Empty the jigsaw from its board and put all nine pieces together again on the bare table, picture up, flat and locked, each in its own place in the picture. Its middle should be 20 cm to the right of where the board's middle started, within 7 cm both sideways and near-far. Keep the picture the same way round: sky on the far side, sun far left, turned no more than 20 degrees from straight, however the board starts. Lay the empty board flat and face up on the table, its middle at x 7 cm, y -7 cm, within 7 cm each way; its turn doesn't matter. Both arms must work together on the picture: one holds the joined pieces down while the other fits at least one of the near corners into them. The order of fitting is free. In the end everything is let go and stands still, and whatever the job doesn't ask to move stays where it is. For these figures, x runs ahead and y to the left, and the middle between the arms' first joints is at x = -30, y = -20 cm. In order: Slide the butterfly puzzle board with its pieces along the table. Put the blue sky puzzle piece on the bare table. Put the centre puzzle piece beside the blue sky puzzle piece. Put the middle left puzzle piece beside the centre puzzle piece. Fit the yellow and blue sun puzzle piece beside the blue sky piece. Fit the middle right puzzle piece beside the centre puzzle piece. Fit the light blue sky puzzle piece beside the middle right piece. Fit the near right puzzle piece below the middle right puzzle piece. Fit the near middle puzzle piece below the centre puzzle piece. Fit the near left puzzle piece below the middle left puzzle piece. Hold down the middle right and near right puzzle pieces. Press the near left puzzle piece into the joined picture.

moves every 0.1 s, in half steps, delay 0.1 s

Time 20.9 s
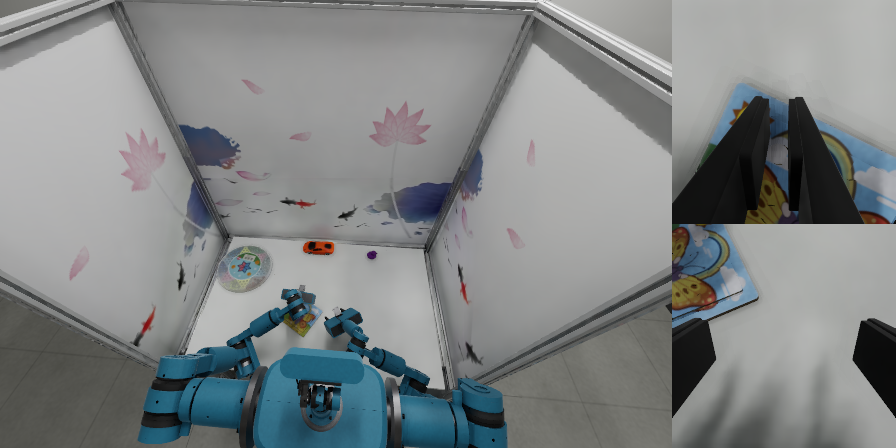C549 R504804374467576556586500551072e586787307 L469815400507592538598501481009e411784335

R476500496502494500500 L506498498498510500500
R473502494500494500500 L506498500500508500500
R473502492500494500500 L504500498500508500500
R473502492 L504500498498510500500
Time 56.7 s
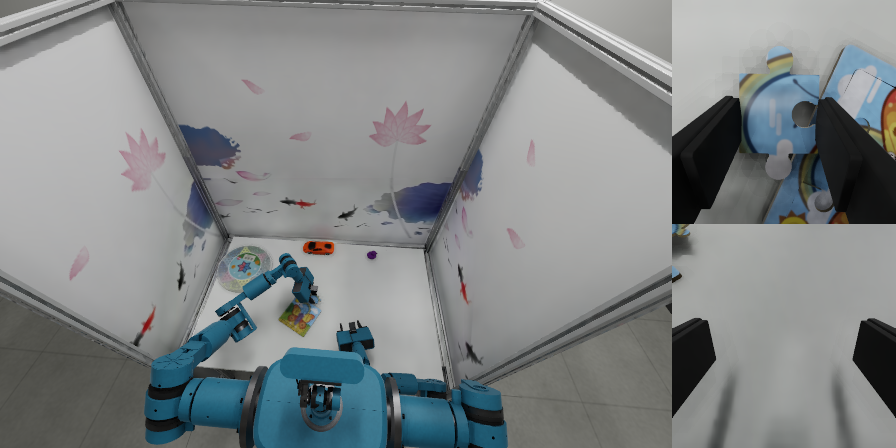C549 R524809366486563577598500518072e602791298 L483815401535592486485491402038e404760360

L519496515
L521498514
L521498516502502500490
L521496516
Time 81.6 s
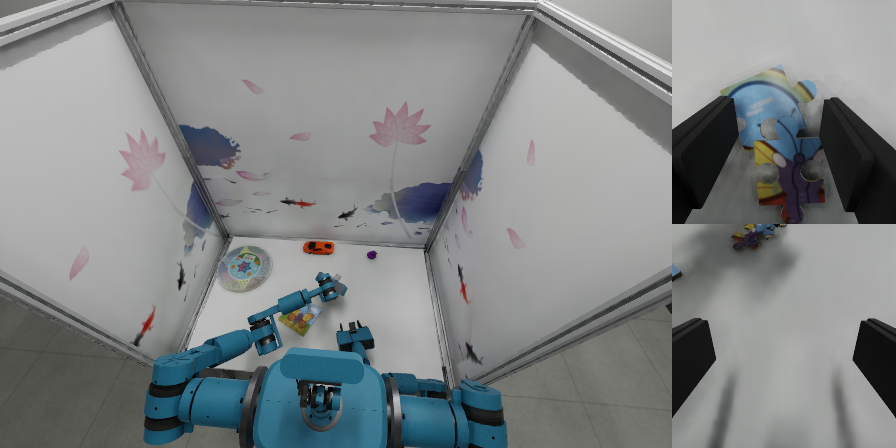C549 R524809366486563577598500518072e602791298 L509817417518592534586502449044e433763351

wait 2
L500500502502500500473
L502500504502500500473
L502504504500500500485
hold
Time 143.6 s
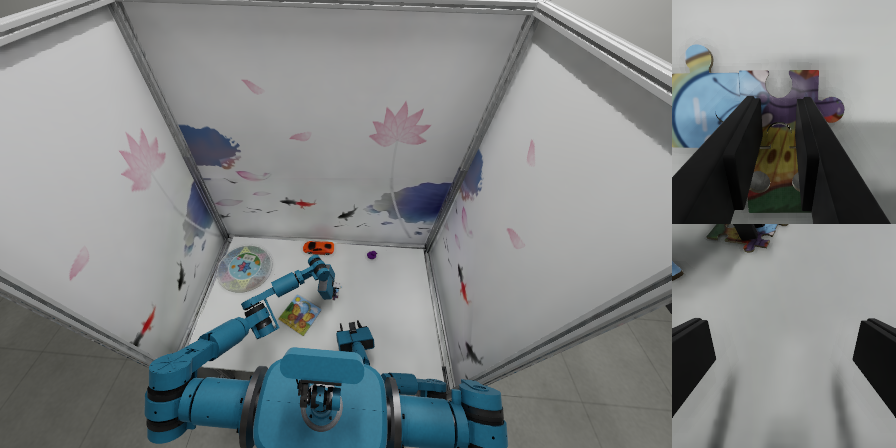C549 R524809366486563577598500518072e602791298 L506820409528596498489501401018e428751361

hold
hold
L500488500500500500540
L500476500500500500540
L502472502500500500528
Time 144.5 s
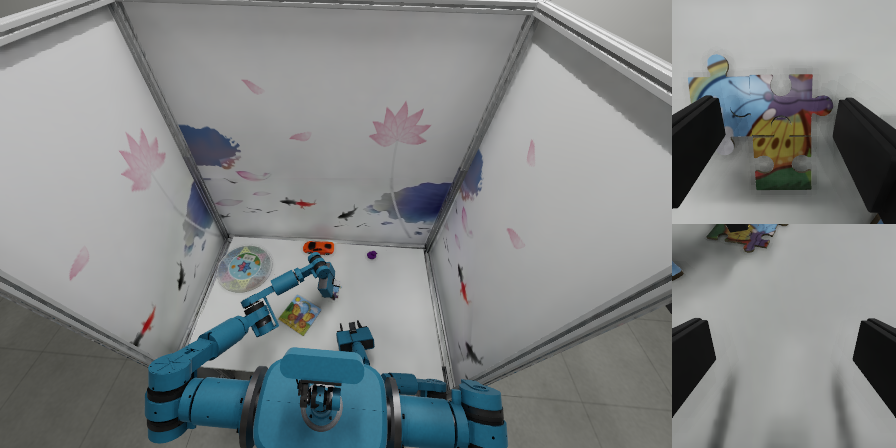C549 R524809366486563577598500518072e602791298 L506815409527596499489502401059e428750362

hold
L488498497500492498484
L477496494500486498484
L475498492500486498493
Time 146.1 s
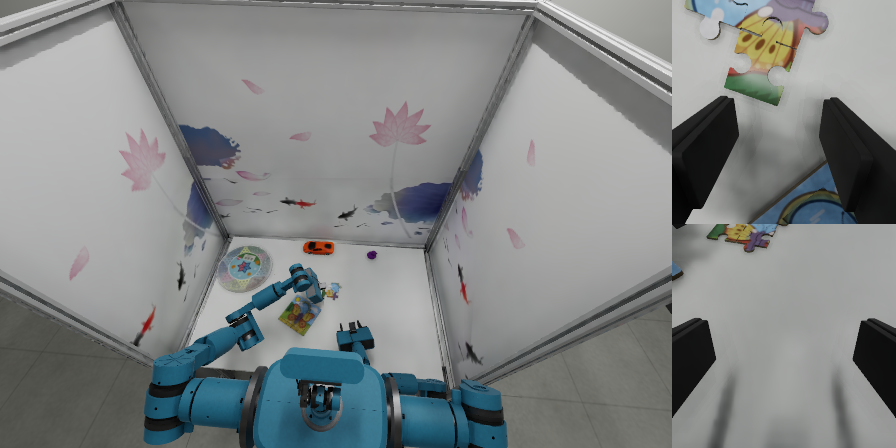C549 R524809366486563577598500518072e602791298 L488813403530595512530502405044e410768353

L473502490500484498500
L475500492500486500500
L475500492500484500500
L475502492502484498500
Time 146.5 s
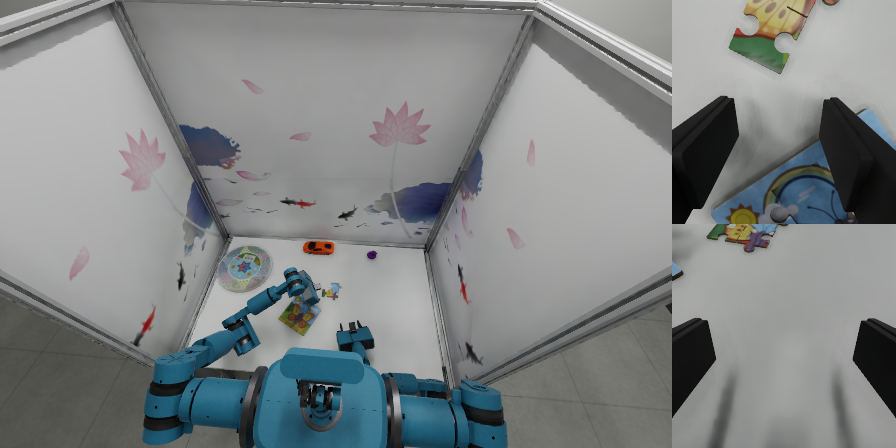C549 R524809366486563577598500518072e602791298 L484812402529595515540502409044e406772350

L473502490502484498500
L475500490500484498500
L477500492500486498500e496522476
L475502492500484498500e496522474
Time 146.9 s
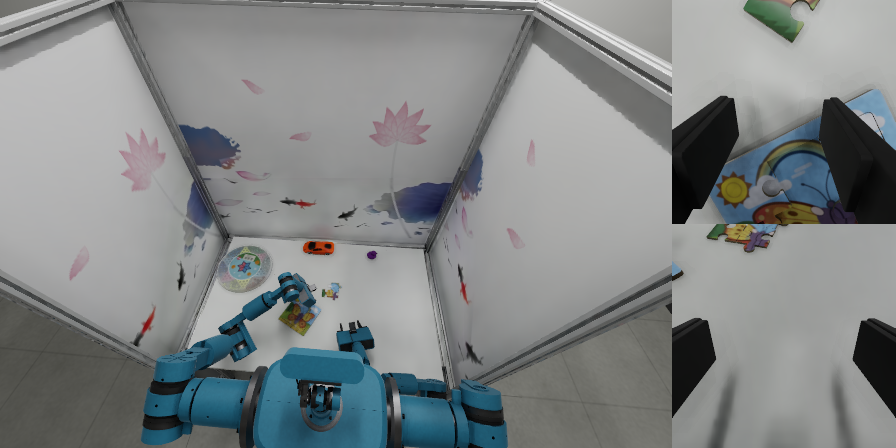C549 R524809366486563577598500518072e602791298 L477813400528594519551502414044e403776346

L473502490500482498500
L475500490502486500500
L475502492502486500500
L475502492500484498500
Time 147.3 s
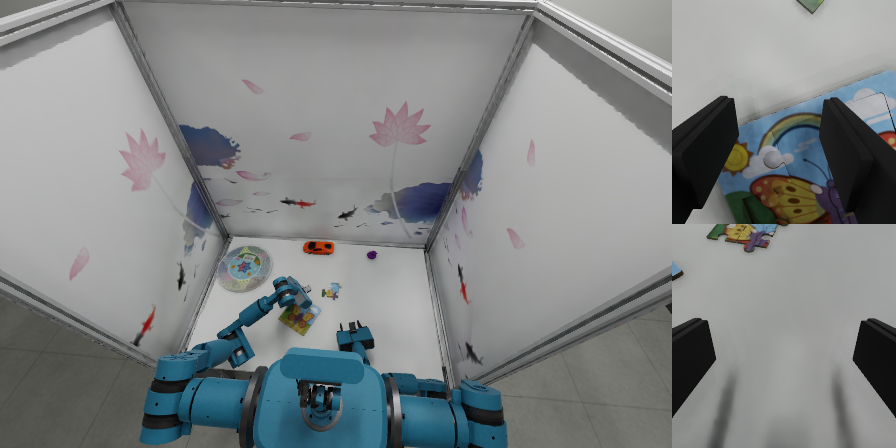C549 R524809366486563577598500518072e602791298 L472813398526594523561502421044e402780341

L475502490500484498500
L475502490500484498500
L475502490500484498500
L477502492500486498500
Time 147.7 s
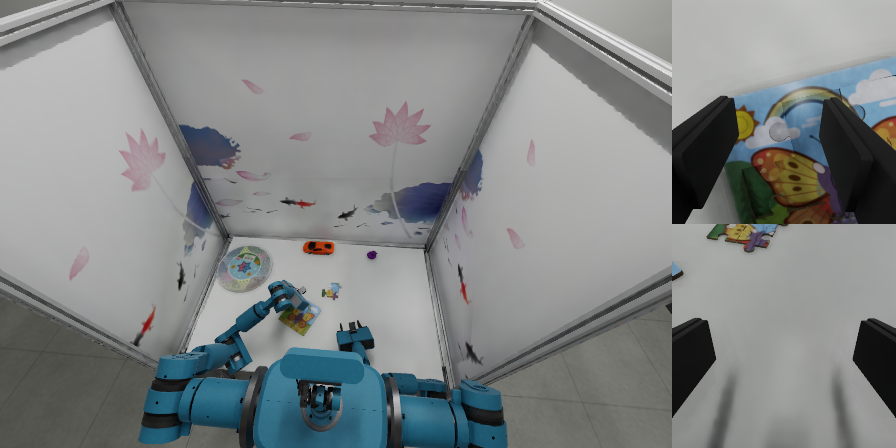C549 R524809366486563577598500518072e602791298 L467813396525593526571501429044e400783337

L479502492500486498500
L479502494502488500500
L483502493500490500500
L485504493500490498500
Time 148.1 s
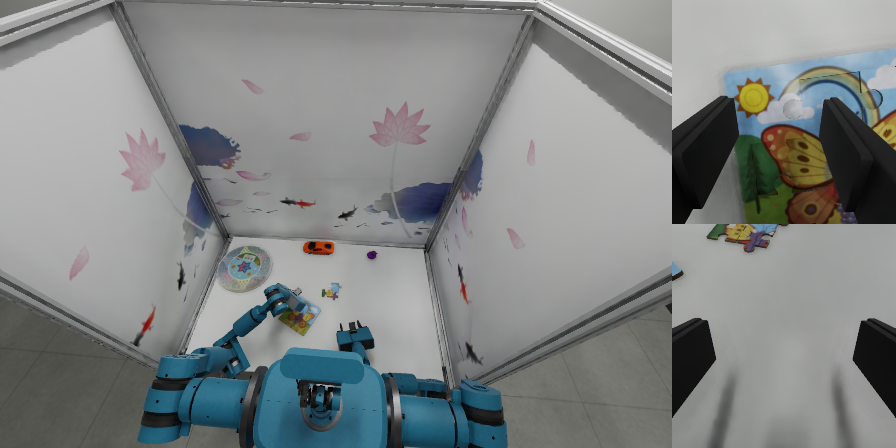C549 R524809366486563577598500518072e602791298 L462813395523593529578501437044e398785333

L488504495500490498500
L488504495500492500500
L490502495500492500500
L490504495500492500500
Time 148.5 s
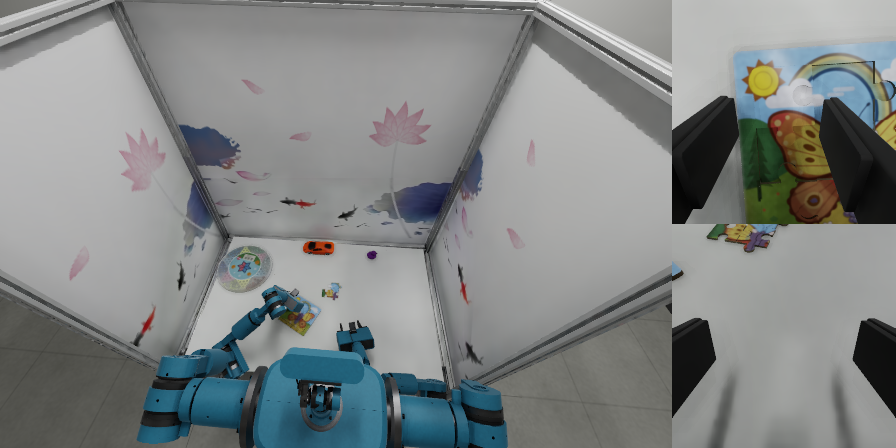C549 R524809366486563577598500518072e602791298 L459814394521593531582500443044e398787330

L490504497500494500500
L492502497500496498500
L494502496502496498500
L492502497500494500500
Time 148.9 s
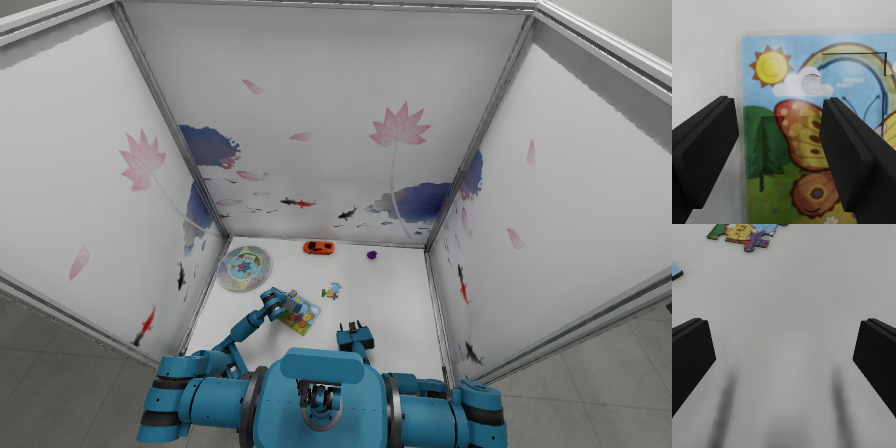C549 R524809366486563577598500518072e602791298 L458814393521592532584500445044e397788329

L494502496
L500502498
L504504498e509506491
L504504500e509506491
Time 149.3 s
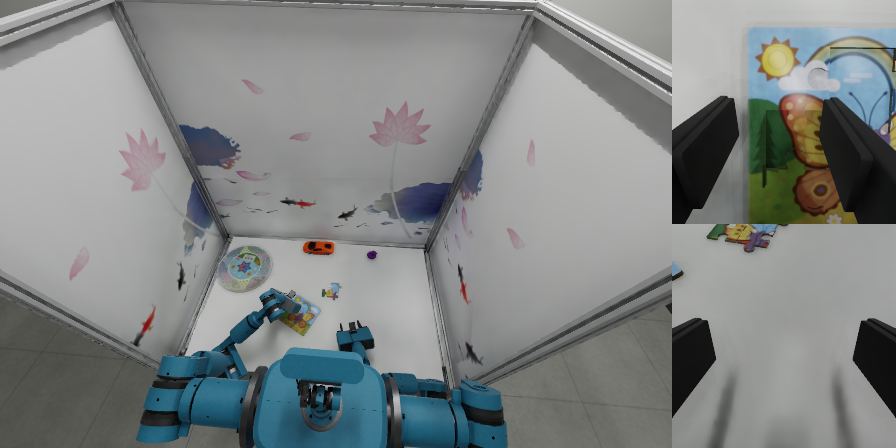C549 R524809366486563577598500518072e602791298 L457815393520593532585500447044e397788328

L504504500
L502504500
L502504498
L502504498
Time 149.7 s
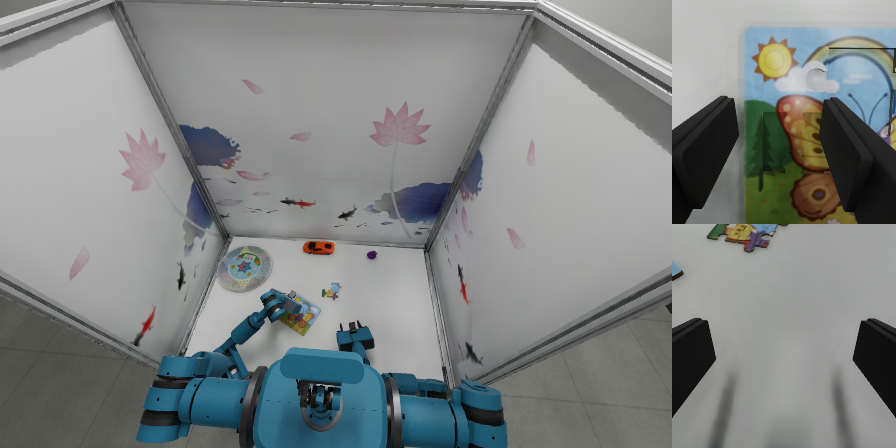C549 R524809366486563577598500518072e602791298 L458816393520593532585500447044e398789327

L502504500
L502504500
L504504498
L504504498
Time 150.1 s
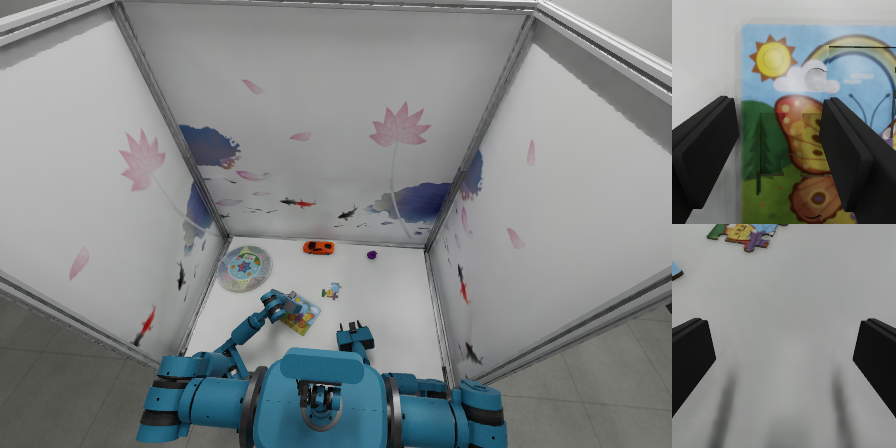C549 R524809366486563577598500518072e602791298 L458817393520593532585500447044e398789326

L502504500
L502502500
hold
hold
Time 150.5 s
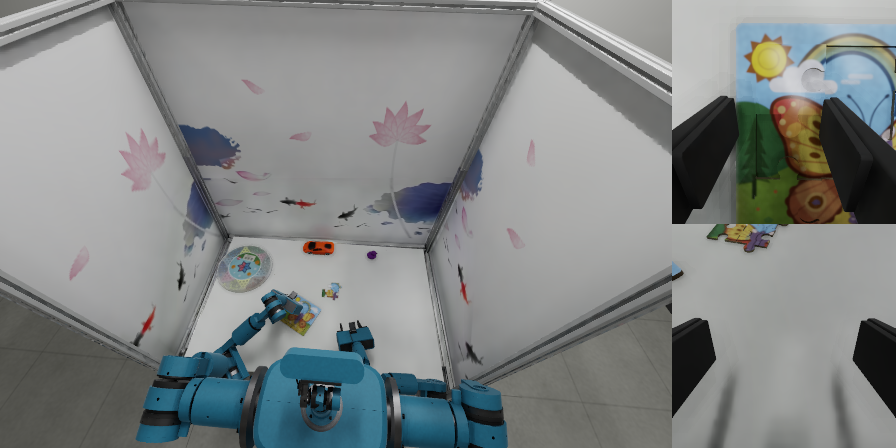C549 R524809366486563577598500518072e602791298 L459817393520593532585500447044e398789326

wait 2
L502502500500500500474
L502504500500500500474
L502504502500500500486
L504502502
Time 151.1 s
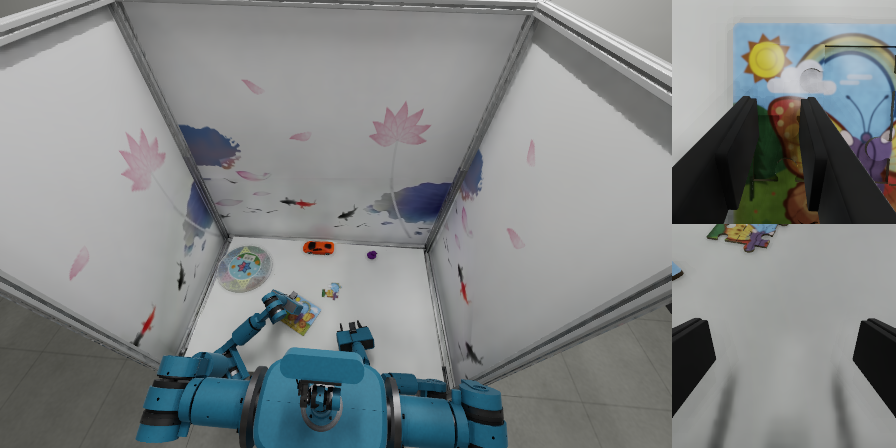C549 R524809366486563577598500518072e602791298 L459818393520593532585500447020e399789326

L504502500
hold
L502504500
L502504500
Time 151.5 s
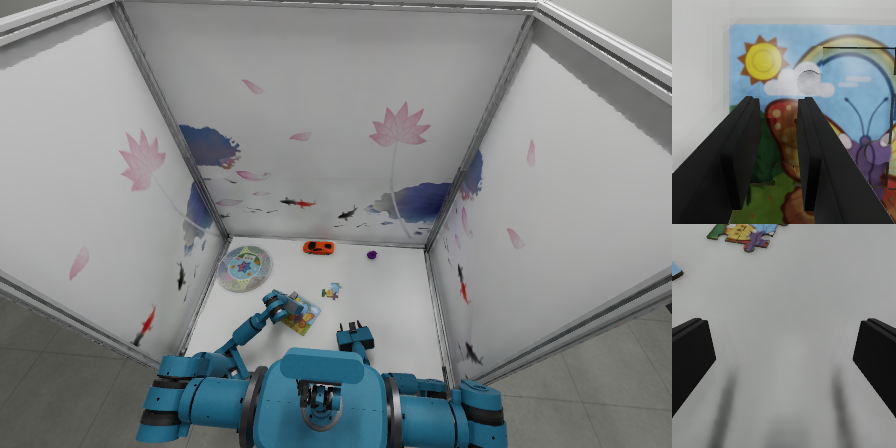C549 R524809366486563577598500518072e602791298 L459818393520593532585500447019e399789326

L502504500
hold
hold
hold
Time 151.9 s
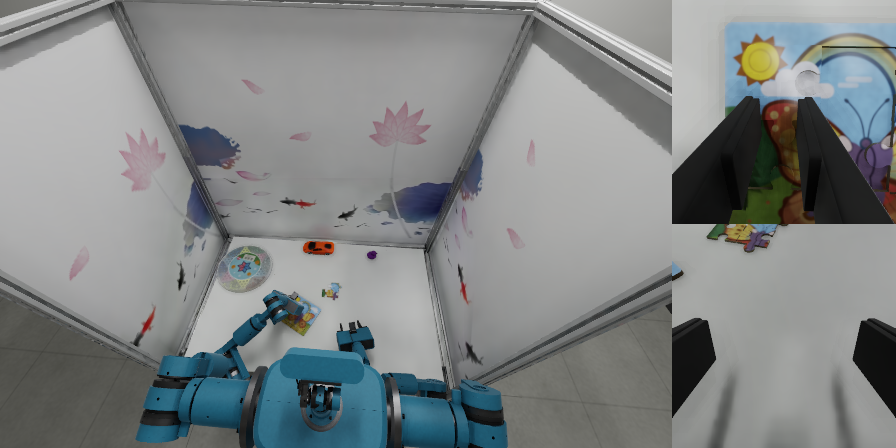C549 R524809366486563577598500518072e602791298 L460819393520593532585500447019e399790325

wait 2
L500502500
L502504500
L502504500
L502504498
L500504500
L498504500
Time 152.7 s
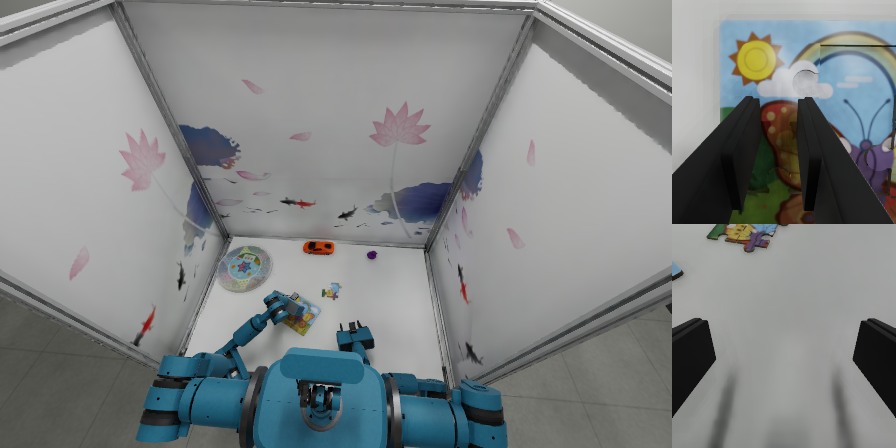C549 R524809366486563577598500518072e602791298 L460820393520593532585500447019e399790325

L498504500
hold
L500502500
hold
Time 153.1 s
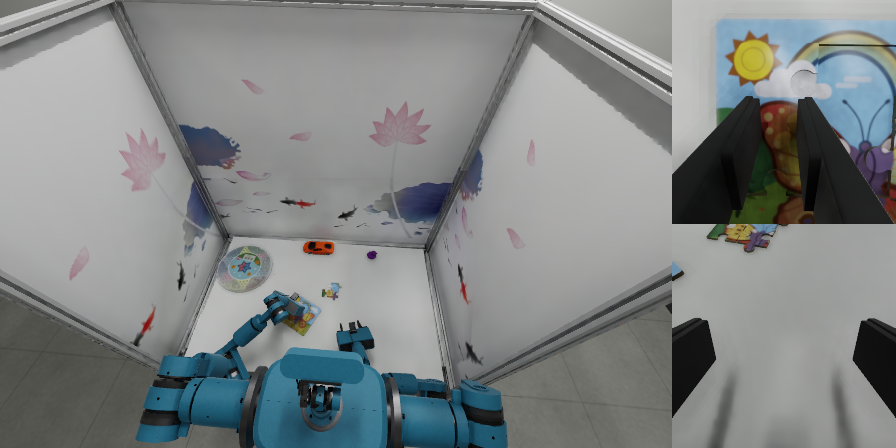C549 R524809366486563577598500518072e602791298 L460820393520592532585500447019e399790325

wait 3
L498502500500500500489
L498502500500500500489
hold
hold
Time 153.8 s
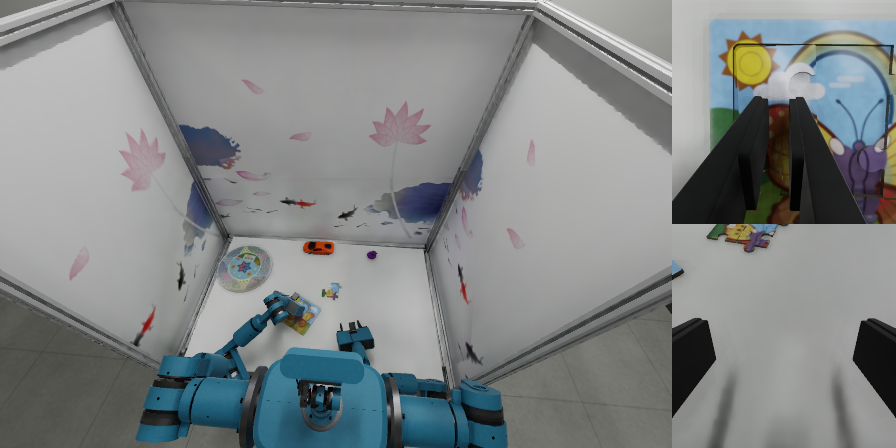C549 R524809366486563577598500518072e602791298 L461820393521592532585499447010e399790325

hold
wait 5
L500500500500500500511
L500500500500500500511
L500502500500500500505
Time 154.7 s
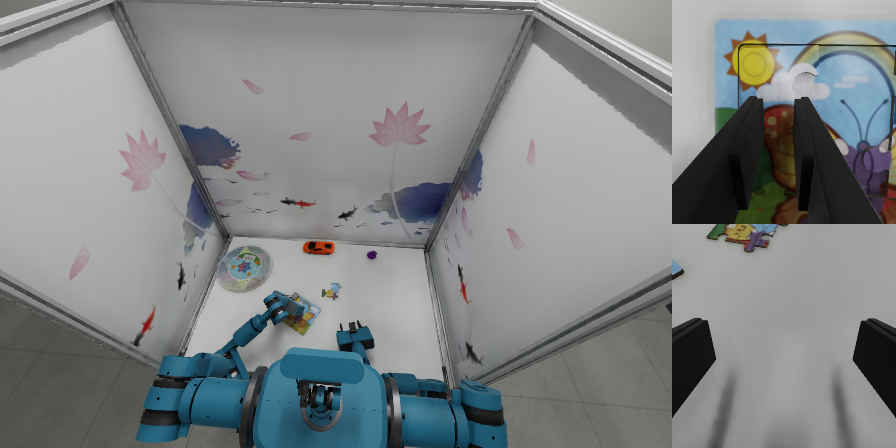C549 R524809366486563577598500518072e602791298 L460820393520592533585500447020e399790325

hold
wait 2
L502492500
L504484498
L498486500500500500523
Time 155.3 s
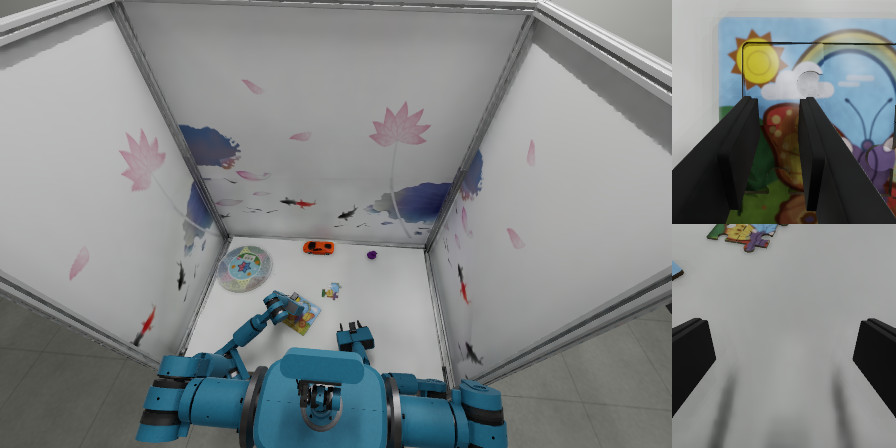C549 R524809366486563577598500518072e602791298 L460819393520593532585500447026e399790325

L490488503500500500523
L492494503500500500511
hold
hold
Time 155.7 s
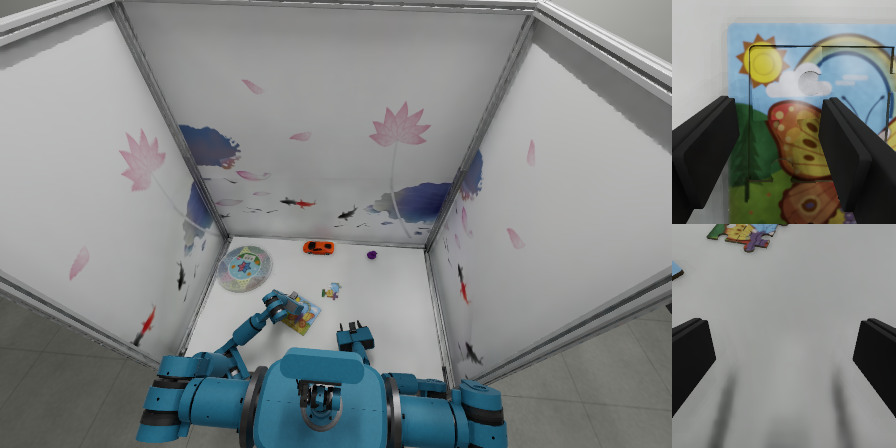C549 R524809366486563577598500518072e602791298 L459818393520593532585500447043e399789326

hold
L500502500500498500474
L502502498500496500474
L502502498500494500486
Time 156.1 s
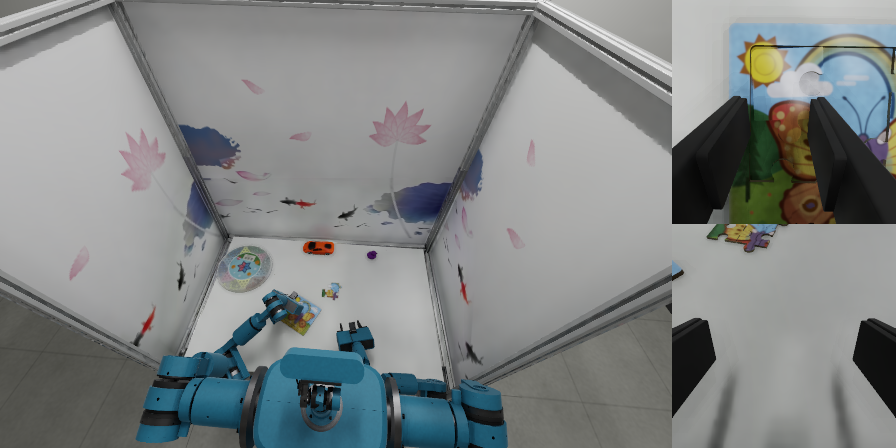C549 R524809366486563577598500518072e602791298 L459818393519593532586500449020e400790325

L502504498500494500500
L504504496500494500500
L504504498
L504504500
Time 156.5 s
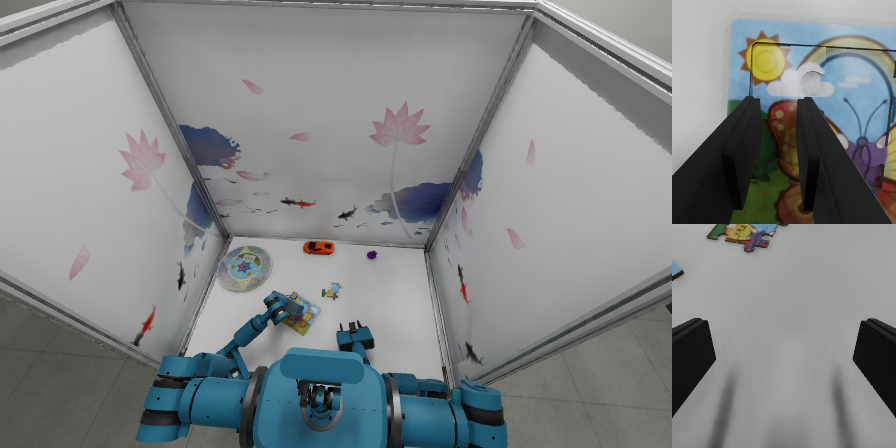C549 R524809366486563577598500518072e602791298 L459818392518593533588500452018e401790325

L502504500
hold
hold
hold
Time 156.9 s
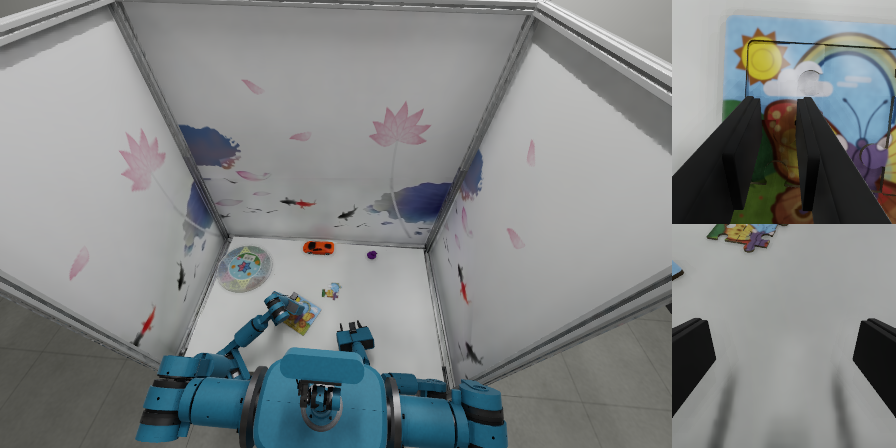C549 R524809366486563577598500518072e602791298 L460819392518593533588500452018e401790324

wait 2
L502502500
L504504498
L504504498
L504504500
L500504500
L498504500
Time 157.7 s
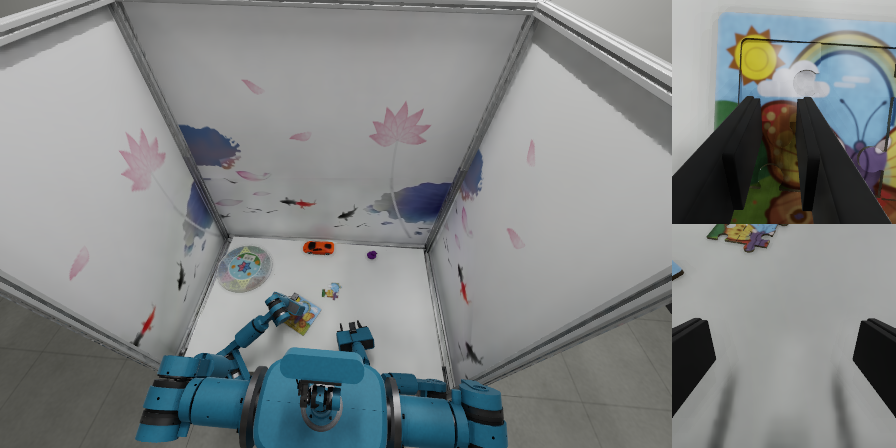C549 R524809366486563577598500518072e602791298 L460820392518593533588500452018e401790324

L498504500
hold
L498502500
hold
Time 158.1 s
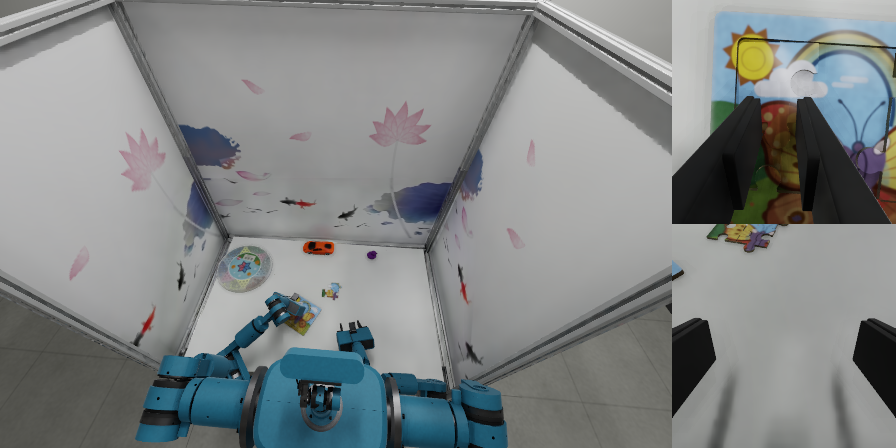C549 R524809366486563577598500518072e602791298 L461820392519592533588500452018e401790324

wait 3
L500502500500500500489
L500502500500500500489
hold
hold
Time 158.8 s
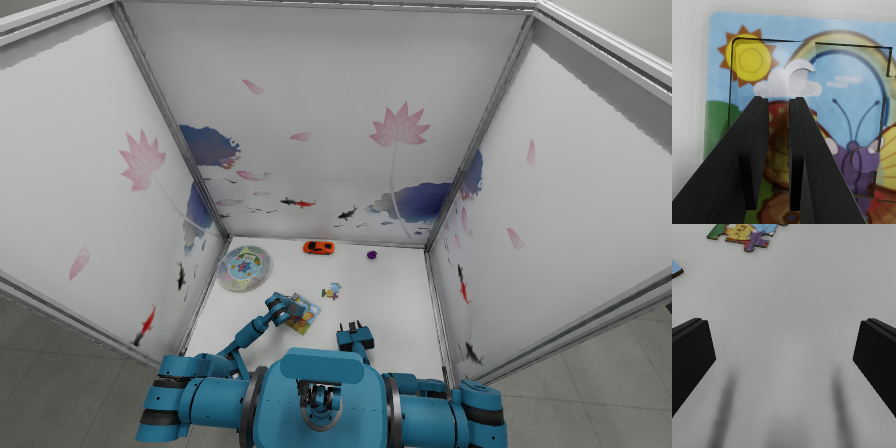C549 R524809366486563577598500518072e602791298 L461820392519592533588500452010e401790324

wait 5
L502496500
L504492500500502500508
L502490500
L500490500
L502488500
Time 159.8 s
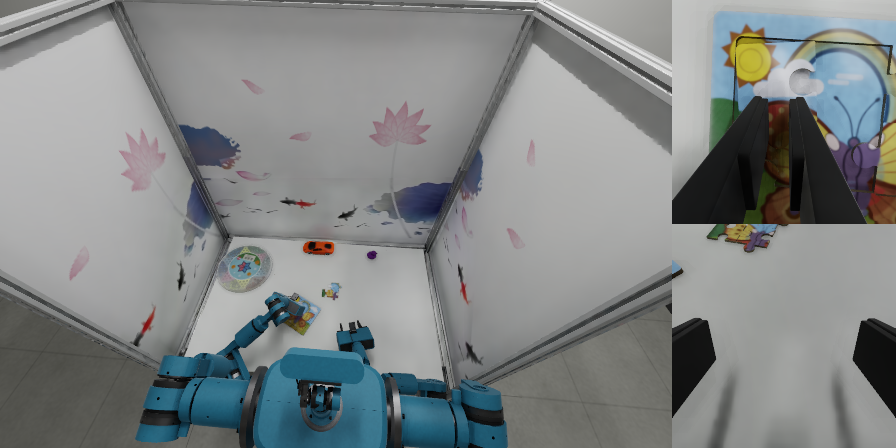C549 R524809366486563577598500518072e602791298 L460819392518593533587500451010e401790324

L502488500
L502494502
hold
hold
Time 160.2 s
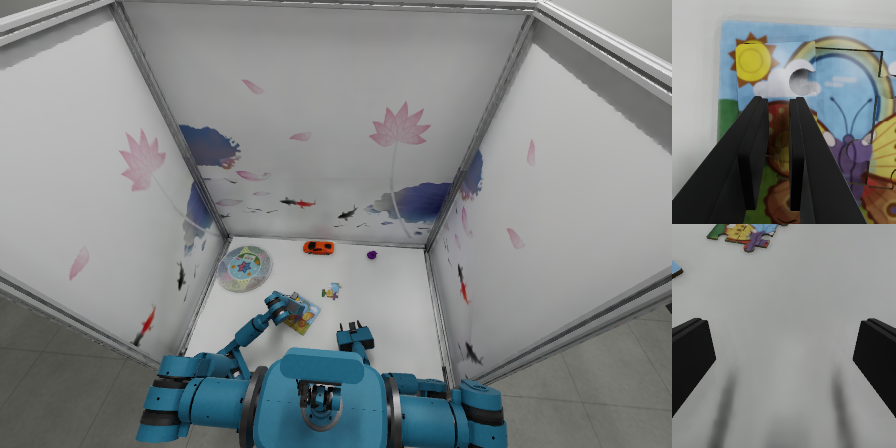C549 R524809366486563577598500518072e602791298 L460817392518593533587500451010e403790325

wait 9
L508496505500496500500
L517490513500494500500
L521488514500494500500
L521488514500494500500
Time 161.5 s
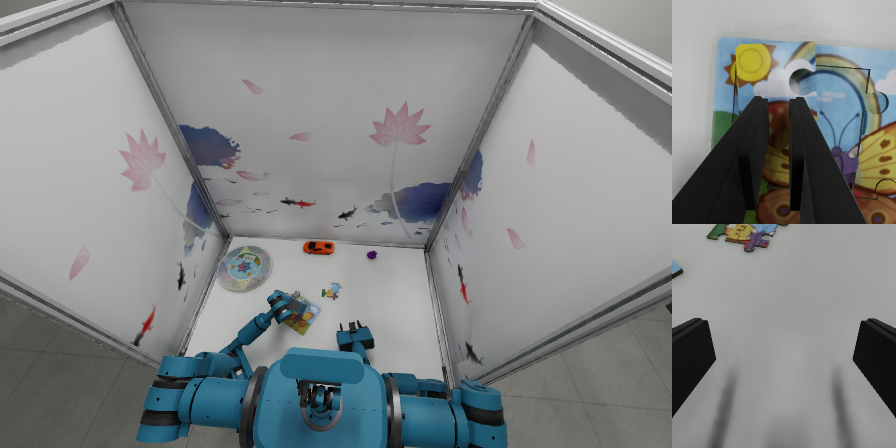C549 R524809366486563577598500518072e602791298 L464815394517593533589500454010e406789327

L521490514500494500500
L521490516502494500500
L515492511
L515494511500496500500
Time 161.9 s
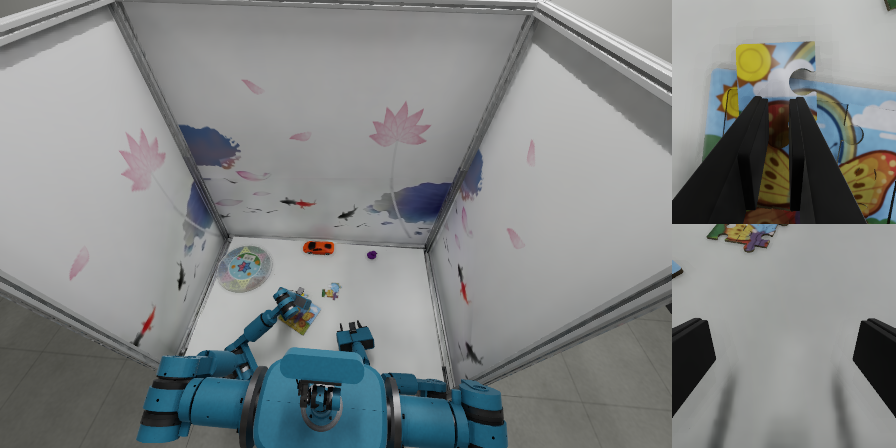C549 R524809366486563577598500518072e602791298 L468813397516592535591500458010e411786330

L519496515500494500500e510486523
L521496514500494500500e508484525
L521496516500494502500
L521496516500494500500
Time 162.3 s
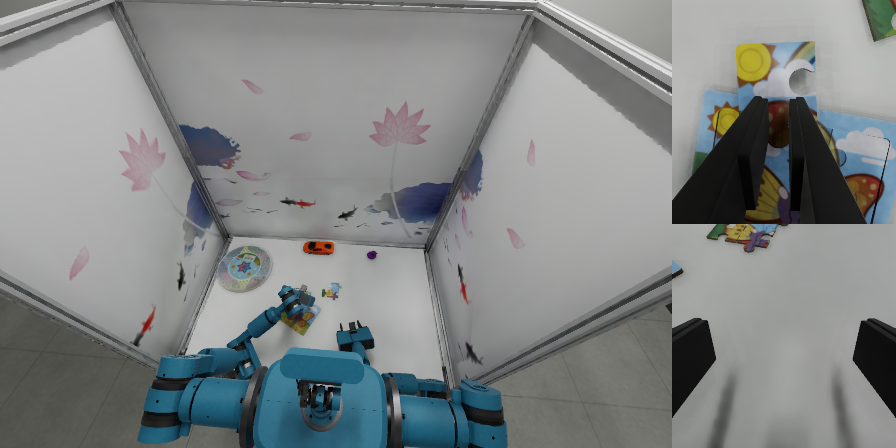C549 R524809366486563577598500518072e602791298 L472813400514593535593500462010e413784333

L523494516500494500500
L517496513
L517496511500496500500e502486520
L521498514500494500500e502484524
